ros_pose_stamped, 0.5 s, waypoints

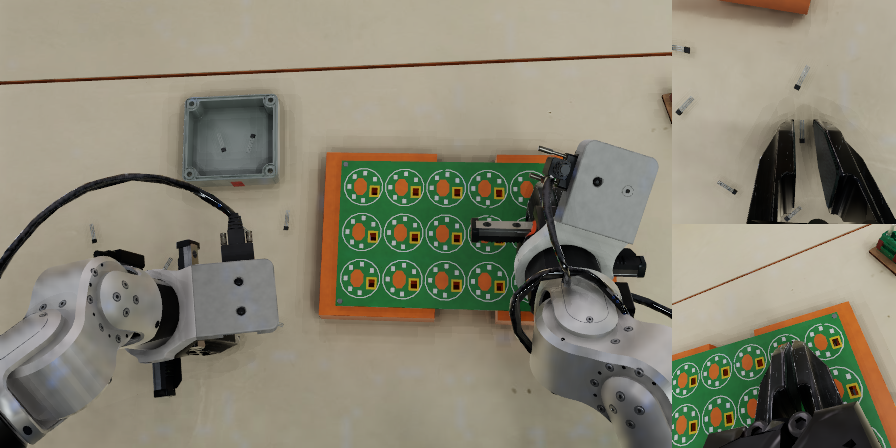R 360 -116 47, 77 -2 -64, -3 -100 0, 1. L 261 132 13, 5 -33 -94, -99 -13 -1, 13. Camera 163 -12 690, 26 9 -96, 1 -100 -8
right_pose: {position: {x: 0.3601, y: -0.1160, z: 0.0473}, orientation: {x: 0.905, y: -0.014, z: 0.424, w: 0.004}}
right_gripper: {position: 0.0012}
left_pose: {position: {x: 0.2613, y: 0.1321, z: 0.0133}, orientation: {x: 0.739, y: -0.652, z: 0.131, w: 0.110}}
left_gripper: {position: 0.0134}

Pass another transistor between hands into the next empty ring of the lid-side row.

right_pose: {position: {x: 0.3600, y: -0.1162, z: 0.0422}, orientation: {x: 0.906, y: -0.014, z: 0.423, w: 0.004}}
right_gripper: {position: 0.0000}
left_pose: {position: {x: 0.2613, y: 0.1321, z: 0.0124}, orientation: {x: 0.739, y: -0.652, z: 0.132, w: 0.110}}
left_gripper: {position: 0.0002}
